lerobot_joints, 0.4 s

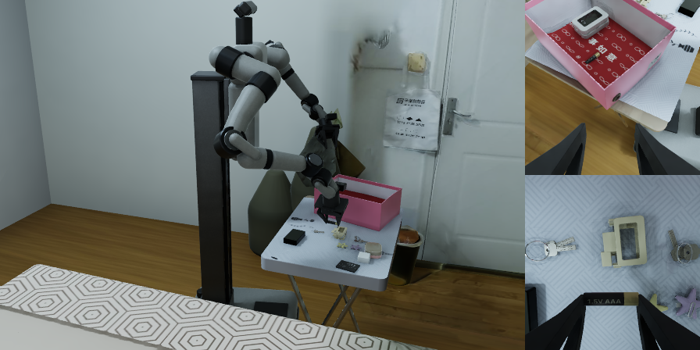R joints 21 54 -12 -126 -23 35 -57, 364 -200 77, 9 33 -94, 95 -33 -2, 41. L joints 9 96 -26 -108 35 -28 -42, 359 283 207, 22 -75 -62, -96 -28 -1, 39. Torso joints 706. Base. Camera 302 -1827 837, -11 93 -34, 99 11 0
{"right_j1.pos": 21.2, "right_j2.pos": 53.8, "right_j3.pos": -12.2, "right_j4.pos": -125.7, "right_j5.pos": -22.9, "right_j6.pos": 35.1, "right_j7.pos": -56.9, "right_grip.pos": 46, "left_j1.pos": 8.6, "left_j2.pos": 95.7, "left_j3.pos": -25.9, "left_j4.pos": -108.5, "left_j5.pos": 35.3, "left_j6.pos": -27.6, "left_j7.pos": -41.8, "left_grip.pos": 43, "t1.pos": 705.6, "forward.pos": 0.0, "left.pos": 0.0, "turn_left.pos": 0.0}

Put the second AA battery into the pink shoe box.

{"right_j1.pos": 15.6, "right_j2.pos": 49.0, "right_j3.pos": -18.6, "right_j4.pos": -127.6, "right_j5.pos": -27.0, "right_j6.pos": 43.8, "right_j7.pos": -58.7, "right_grip.pos": 34, "left_j1.pos": 8.6, "left_j2.pos": 95.7, "left_j3.pos": -25.9, "left_j4.pos": -108.5, "left_j5.pos": 35.3, "left_j6.pos": -27.6, "left_j7.pos": -41.8, "left_grip.pos": 45, "t1.pos": 705.6, "forward.pos": 0.0, "left.pos": 0.0, "turn_left.pos": 0.0}
